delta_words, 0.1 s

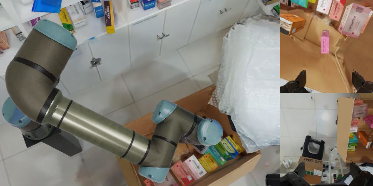R 201 725 -194, 44 88 20, -45 1 89, 88. L 125 1017 215, -23 96 18, -63 0 -78, 88. Camera 1853, 0 93 35, 100 0 0

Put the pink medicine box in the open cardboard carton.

done
